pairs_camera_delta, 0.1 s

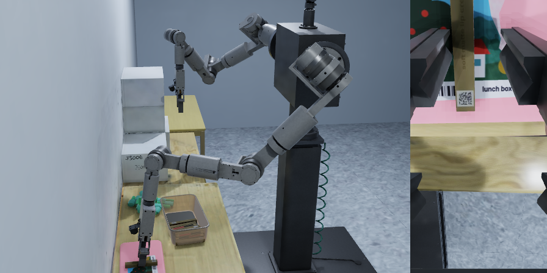R -122 -131 2345, -1 94 35, -13 -35 93, 74. L -211 406 1620, -15 94 32, -17 -34 92, 34. Camera 972, 0 -94 -34

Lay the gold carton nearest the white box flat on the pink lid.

R: position x=+0 y=+0 z=+0 | L: position x=+0 y=-12 z=-4 rotation rx=+0.0 ry=-0.2 rz=+0.2 grip=+1
